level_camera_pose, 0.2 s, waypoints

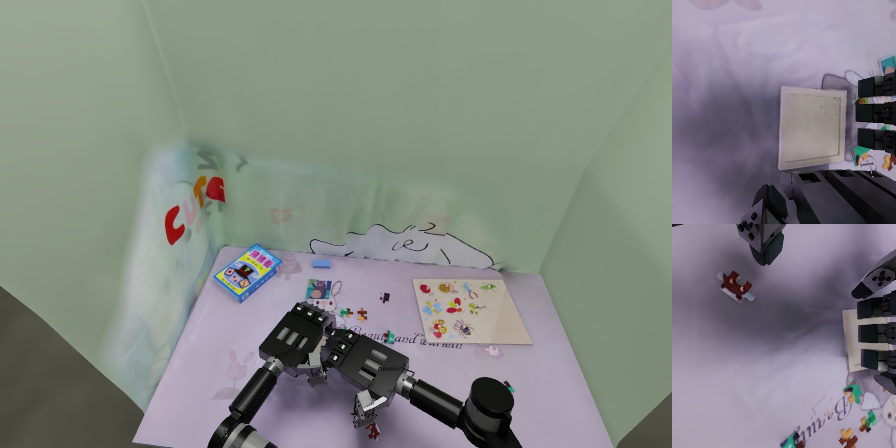R 42 833 244, 8 98 -19, 28 -20 -94, 114, tips -111 -40 144, -161 -174 131, -135 -193 126, -109 -213 118. L -45 842 331, 3 98 -19, -19 19 96, 114, tips -112 43 143, -159 172 129, -134 194 129, -107 213 120. Base. Camera 885, 0 71 71, 100 -1 0
R511708311508598481528480406114t500500500i500500500m500500500r500500500 L489711333503598481481519596114t500500500i500500500m500500500r500500500 B500500500

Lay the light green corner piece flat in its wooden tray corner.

R510708311508598482528480406114t499500500i501501500r500499500 L489711333502598481481519596114
